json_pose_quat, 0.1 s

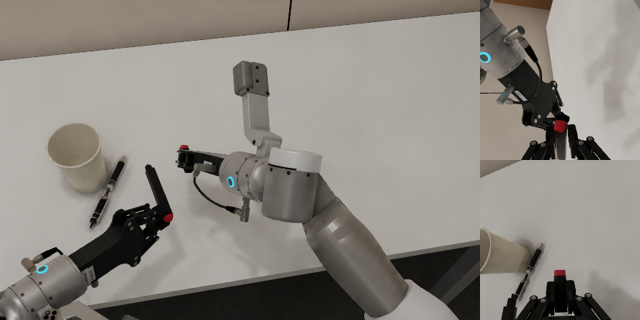R 534 18 114, 58 49 -65, 15 -85 -50, 13. L 419 57 149, 61 -76 -23, -29 6 -96, 15. Camera 78 -19 860, 51 -5 -86, -8 -100 0
{"right": {"position": [0.534, 0.018, 0.114], "rotation": [0.271, -0.909, 0.011, -0.316], "gripper": 0.013}, "left": {"position": [0.419, 0.057, 0.149], "rotation": [0.152, -0.330, 0.713, -0.600], "gripper": 0.015}}

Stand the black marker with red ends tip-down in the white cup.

{"right": {"position": [0.535, 0.018, 0.114], "rotation": [0.268, -0.910, 0.006, -0.315], "gripper": 0.000}, "left": {"position": [0.447, 0.076, 0.166], "rotation": [0.135, -0.371, 0.696, -0.600], "gripper": 0.000}}
